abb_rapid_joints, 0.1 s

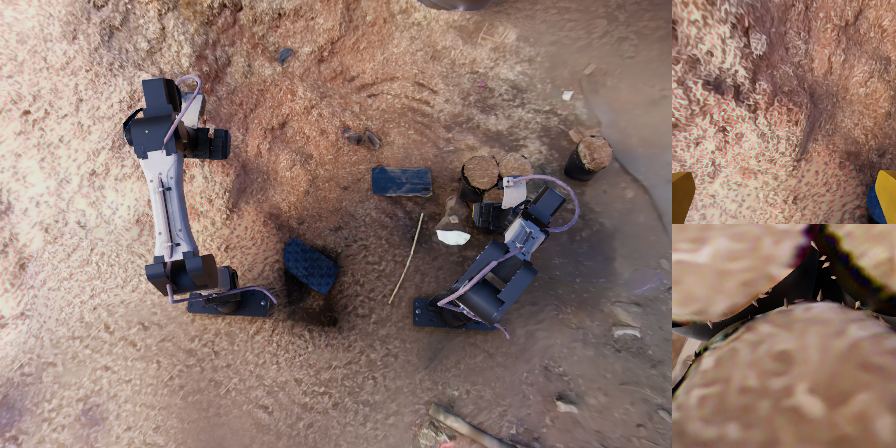R joints -38 73 33 -22 -29 -36, 266 -383 75, 63 13 -77, 12 -99 -7, 79. L joints 13 77 99 -85 7 13, 274 325 308, 46 -2 -89, -1 -100 1, 94. Camera -260 -5 1227, 37 2 -93, 6 -100 0
T_ROB_R: MoveAbsJ [-37.8,73.2,33.1,-21.8,-28.9,-35.6], vmax, fine, tool0;
T_ROB_R: g_MoveTo 78.6;
T_ROB_L: MoveAbsJ [13.3,77.4,98.8,-84.9,7.3,12.6], vmax, fine, tool0;
T_ROB_L: g_MoveTo 94.0;

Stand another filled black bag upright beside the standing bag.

T_ROB_R: MoveAbsJ [-40.9,67.0,37.7,-28.7,-30.9,-38.2], vmax, fine, tool0;
T_ROB_R: g_MoveTo 72.5;
